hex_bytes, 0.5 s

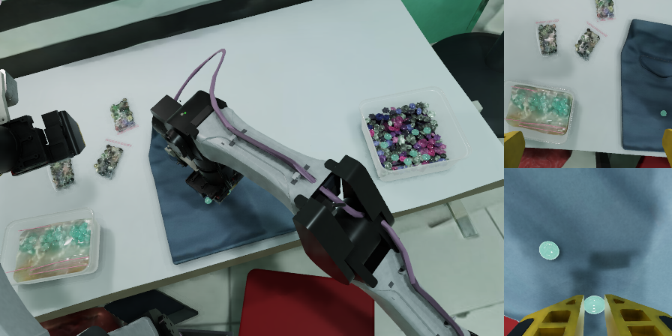R -135 662 297, -2 100 1, 64 0 77, 13. L -359 421 259, -16 88 44, 95 1 32, 94. Camera 725, -11 88 45, 99 12 0

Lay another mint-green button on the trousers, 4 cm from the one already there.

7F88038108057FE806E88800800800800800800000
